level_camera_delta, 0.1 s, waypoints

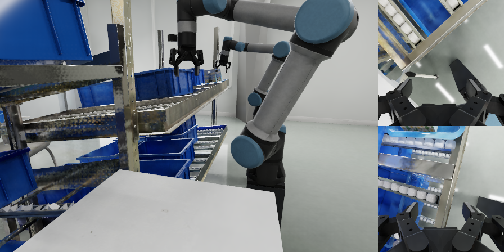R 300 62 2145, -13 96 25, 99 15 -7, 70. L -8 39 941, 0 100 0, 85 0 53, 85. Camera 346, 0 26 96, 100 0 0

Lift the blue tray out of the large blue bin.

R480518535512542511487 L500500500
